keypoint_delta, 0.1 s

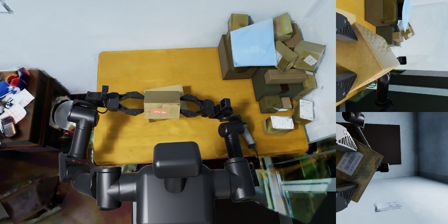R 70 1001 397, -95 -31 2, 0 5 100, 61. L -117 995 398, 97 22 2, 2 1 -100, 61. Camera 1258, 0 94 34, 100 -1 0

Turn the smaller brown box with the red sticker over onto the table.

R485515450516448533509493515 L500531455509423514504469498
